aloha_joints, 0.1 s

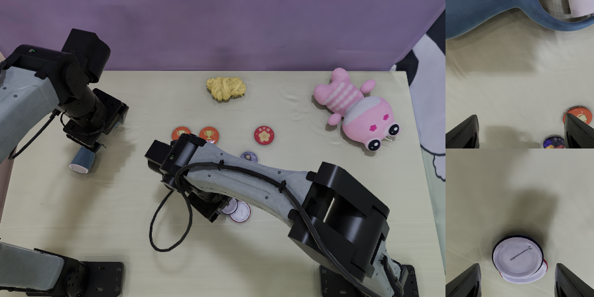R joints 62 125 93 -74 1 13, 166 -5 39, -11 -24 -96, 76 -64 7, 56. L joints -14 98 77 -70 0 -75, 295 238 122, -1 -1 -100, 88 -48 -1, 64. Camera 63 -12 744, 30 1 -95, 1 -100 -1
[-0.237, 1.708, 1.348, -1.223, 0.006, -1.301, 0.65, 1.082, 2.181, 1.629, -1.288, 0.017, 0.222, 0.57]

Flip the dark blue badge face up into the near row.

[-0.237, 1.708, 1.348, -1.223, 0.006, -1.301, 0.66, 1.083, 2.203, 1.592, -1.272, 0.018, 0.222, 0.57]
